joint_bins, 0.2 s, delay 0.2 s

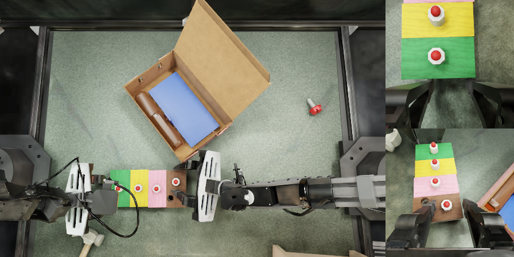R joints 5 18 28 -96 11 -77, -10 44 54, 11 69 -71, 99 -11 4, 45. L joints -18 -13 65 23 20 -36, -47 220 24, 0 -38 -93, -100 0 0, 42. Camera -1 2 712, 18 1 -98, 1 -100 0

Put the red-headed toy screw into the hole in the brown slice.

134 113 145 123 141 152 201 128 128 128 128 128 128 185
